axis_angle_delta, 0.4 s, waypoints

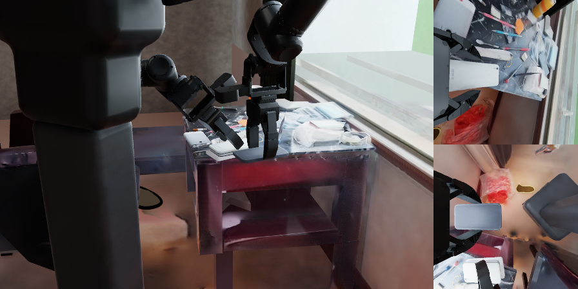R 307 -271 70, 0 0 -100, 64 77 0, 71. L 453 -125 27, 53 -36 -77, -56 -83 0, 80. Camera -676 -669 484, 83 44 -34, 47 -88 0

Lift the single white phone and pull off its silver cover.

right position: 0.0 0.0 0.0; rotation: 0.13 -0.25 0.96 0.7; gripper: 5.9
left position: 0.2 1.1 3.1; rotation: -0.05 0.50 0.86 6.8; gripper: 8.0
